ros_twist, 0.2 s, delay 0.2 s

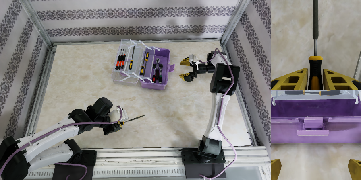R 480 -261 51, 16 95 -28, 98 -17 -2, 84. L 138 94 97, 17 -54 -83, -94 -34 2, 16. Camera -170 2 965, 49 1 -87, -1 -100 -2

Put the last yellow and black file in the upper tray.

right_twist: {linear: {x: 0.000, y: 0.000, z: 0.000}, angular: {x: 0.00, y: 0.00, z: 0.00}}
right_gripper: {position: 0.084}
left_twist: {linear: {x: 0.127, y: -0.024, z: 0.069}, angular: {x: -0.03, y: 0.04, z: 0.39}}
left_gripper: {position: 0.000}
